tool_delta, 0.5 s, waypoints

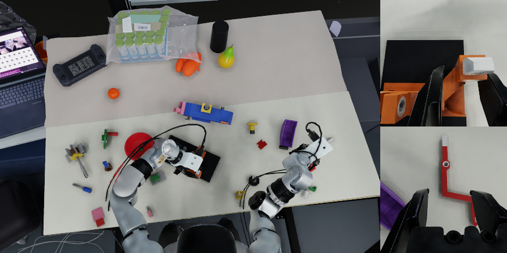R 402 930 261, 60 70 38, 53 1 -85, 43. L 20 977 206, 62 72 -31, -44 0 -90, 29. Camera 1021, -1 93 36, 100 1 0

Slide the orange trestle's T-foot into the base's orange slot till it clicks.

R465526503496527497495 L503504478499501498501
